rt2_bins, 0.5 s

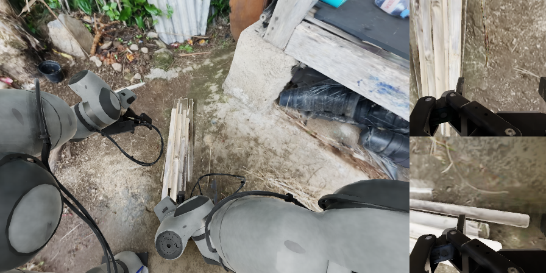R 218 83 25, 35 -4 -94, -94 7 -35, 88. L 552 259 127, 0 -28 -96, 0 96 -28, 87. Camera 130 26 838, 47 -7 -88, -7 -100 4

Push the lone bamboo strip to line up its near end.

0 156 129 127 128 128 128 0 128 128 128 128 128 128 1
